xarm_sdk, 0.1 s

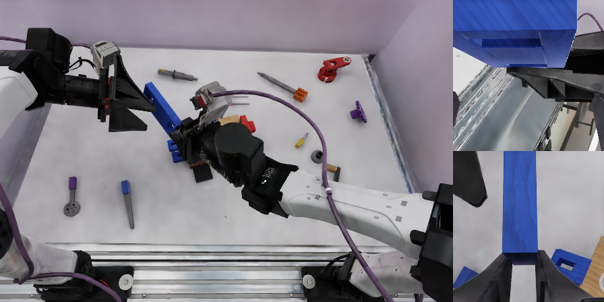R 291 95 220, 69 71 -14, 67 -70 -25, 16. L 312 159 253, 16 -90 -40, -8 -41 91, 87. Camera -2 3 704, 46 -3 -89, 0 -100 3
right.set_servo_cartesian([291.2, 94.7, 220.4, -119.6, -73.1, -15.6])
right.set_gripper_position(154)
left.set_servo_cartesian([312.4, 158.6, 252.6, 113.7, -8.0, 6.9])
left.set_gripper_position(850)

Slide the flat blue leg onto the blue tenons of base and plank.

right.set_servo_cartesian([287.6, 97.5, 221.3, -120.2, -73.4, -13.9])
right.set_gripper_position(0)
left.set_servo_cartesian([312.6, 158.5, 252.3, 113.6, -7.8, 6.9])
